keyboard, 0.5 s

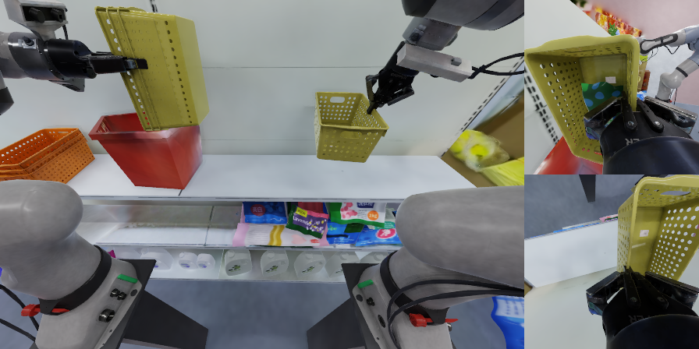R 324 231 521, -16 97 19, -96 -20 18, 3. L -294 101 506, 97 11 21, 22 -5 -97, 8. Camera 557, -1 69 72, 100 1 0

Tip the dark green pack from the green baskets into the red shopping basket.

R> x3 L> a41 f1 l13 x8
